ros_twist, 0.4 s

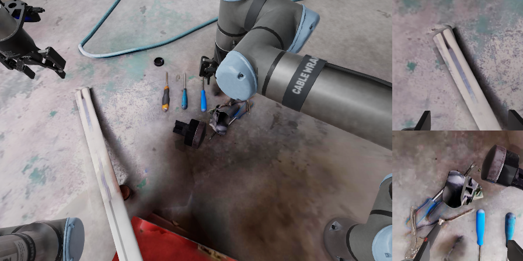R 478 -92 217, 0 0 -100, 0 100 0, 88. L 470 431 260, 1 0 -100, 0 -100 0, 88. Camera 76 0 768, 39 -1 -92, -1 -100 1

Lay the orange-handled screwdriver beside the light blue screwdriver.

finished: true
